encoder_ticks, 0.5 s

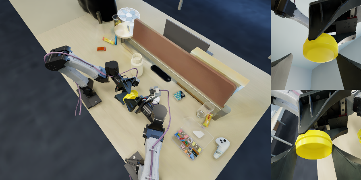R joints 39 62 32 28 -51 39, 144 -8 254, 0 100 -3, 75 -2 -66, 63. L joints -36 70 22 47 56 -116, 135 17 244, -2 -100 -2, 45 -2 89, 87. Camera -23 -273 877, 30 41 -86, 79 -61 -1
2490,2753,2412,2361,1467,2494,63,1640,2840,2296,2577,2682,733,87

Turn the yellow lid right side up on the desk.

2489,2754,2415,2363,1467,2495,22,1629,2862,2322,2586,2654,731,87
